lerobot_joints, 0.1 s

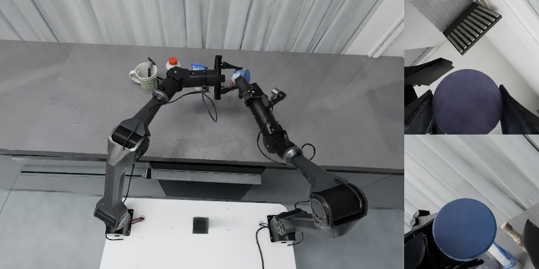R joints 16 82 -44 -5 -43 56, 411 -139 226, 91 38 15, 37 -59 -72, 91. L joints -27 123 -117 -87 55 -46, 432 -108 229, 15 -98 -9, 69 4 73, 55. Camera -109 8 795, 48 0 -88, 3 -100 2
{"right_j1.pos": 15.6, "right_j2.pos": 81.7, "right_j3.pos": -43.9, "right_j4.pos": -4.6, "right_j5.pos": -42.6, "right_j6.pos": 55.6, "right_grip.pos": 91, "left_j1.pos": -26.9, "left_j2.pos": 123.2, "left_j3.pos": -116.8, "left_j4.pos": -87.2, "left_j5.pos": 54.7, "left_j6.pos": -46.3, "left_grip.pos": 55}

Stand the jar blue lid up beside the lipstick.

{"right_j1.pos": 16.0, "right_j2.pos": 81.9, "right_j3.pos": -46.0, "right_j4.pos": -4.8, "right_j5.pos": -43.4, "right_j6.pos": 54.8, "right_grip.pos": 92, "left_j1.pos": -27.0, "left_j2.pos": 122.0, "left_j3.pos": -117.0, "left_j4.pos": -90.6, "left_j5.pos": 57.1, "left_j6.pos": -44.9, "left_grip.pos": 14}
